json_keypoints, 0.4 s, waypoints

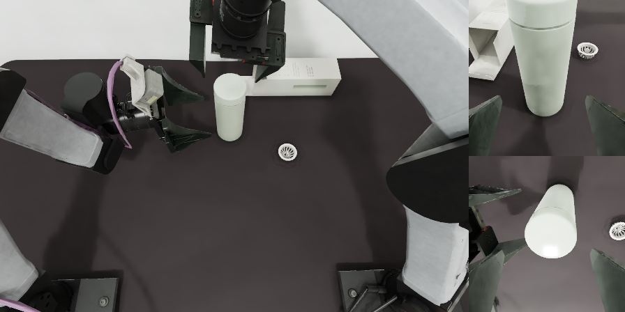R 355 -9 209, 36 11 -93, -2 -99 -12, 87. L 343 53 90, 18 -98 0, -98 -18 0, 86. Camera 54 0 549, 39 -3 -92, -3 -100 2
{"right": {"points": [312.2, -22.0, 319.8, 356.2, 44.0, 215.2, 354.4, -61.7, 202.0]}, "left": {"points": [321.4, 170.8, 90.0, 290.3, 43.3, 89.4, 395.1, 62.2, 89.9]}}

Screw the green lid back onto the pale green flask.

{"right": {"points": [307.6, -26.8, 336.2, 355.4, 40.4, 234.0, 355.1, -65.7, 220.0]}, "left": {"points": [319.0, 175.8, 90.1, 287.7, 48.2, 89.6, 392.9, 67.2, 87.2]}}
